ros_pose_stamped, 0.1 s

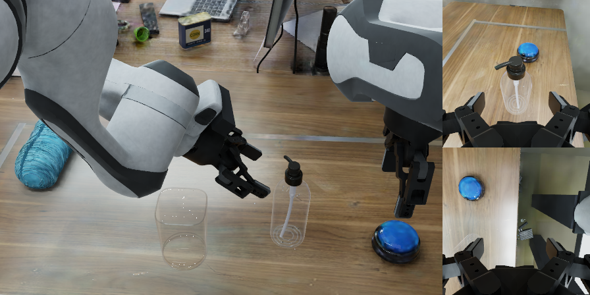R 318 -250 294, -5 0 -100, -100 -2 5, 85. L 460 -68 176, 13 -75 -64, -99 -17 0, 85. Camera -222 -51 828, 75 5 -66, 7 -100 0
right_pose: {position: {x: 0.3185, y: -0.2496, z: 0.2936}, orientation: {x: 0.714, y: -0.700, z: -0.018, w: 0.018}}
right_gripper: {position: 0.0850}
left_pose: {position: {x: 0.4596, y: -0.0682, z: 0.1756}, orientation: {x: 0.693, y: -0.585, z: 0.323, w: 0.271}}
left_gripper: {position: 0.0848}

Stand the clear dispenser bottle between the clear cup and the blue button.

finished: true
